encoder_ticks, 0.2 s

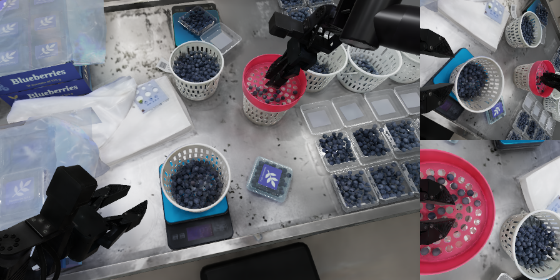R joints -80 -18 94 -56 -40 37 45, 588 -44 155, 11 37 -92, 97 -26 1, 22. L joints -14 126 -67 -127 64 -19 -20, 281 370 271, 41 -49 -77, -77 -64 0, 43. Camera 135 249 826, 40 -10 -91, -21 -98 1
1142,1847,3121,1406,1589,2473,2554,22,1885,3485,1290,607,2780,1833,1823,43

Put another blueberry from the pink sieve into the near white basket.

1149,1852,3123,1417,1592,2466,2555,23,1885,3485,1290,607,2780,1833,1823,44
